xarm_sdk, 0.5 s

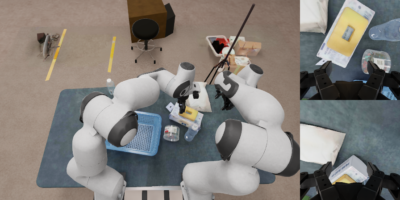R 433 -396 203, 0 18 -98, -95 -31 -6, 70. L 414 -160 183, -15 -2 -99, -99 -5 15, 70. Camera -107 14 1174, 50 1 -87, 1 -100 0
right.set_servo_cartesian([432.6, -396.3, 203.4, -176.5, 9.9, -71.1])
right.set_gripper_position(701)
left.set_servo_cartesian([413.7, -159.8, 182.8, 171.6, -1.0, -87.1])
left.set_gripper_position(698)

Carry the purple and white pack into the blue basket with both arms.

right.set_servo_cartesian([404.6, -320.1, 146.4, -176.8, 9.4, -71.3])
right.set_gripper_position(703)
left.set_servo_cartesian([413.5, -121.6, 145.2, 167.5, -0.2, -71.6])
left.set_gripper_position(700)
